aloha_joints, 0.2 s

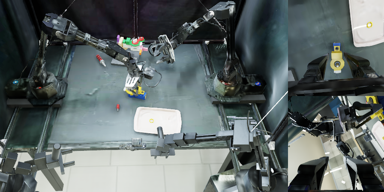R joints -45 18 36 87 96 -25, 58 -108 200, -79 62 6, -35 -36 -86, 31. L joints -1 23 9 -6 42 19, -17 -9 58, -9 -27 -96, -96 29 0, 53. Camera -883 -16 1017, 65 -2 -76, -2 -100 0
[-0.015, 0.397, 0.158, -0.096, 0.738, 0.330, 0.87, -0.783, 0.313, 0.630, 1.524, 1.677, -0.430, 0.52]

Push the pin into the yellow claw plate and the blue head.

[-0.015, 0.365, 0.136, -0.095, 0.781, 0.325, 0.89, -0.783, 0.313, 0.630, 1.524, 1.677, -0.430, 0.53]
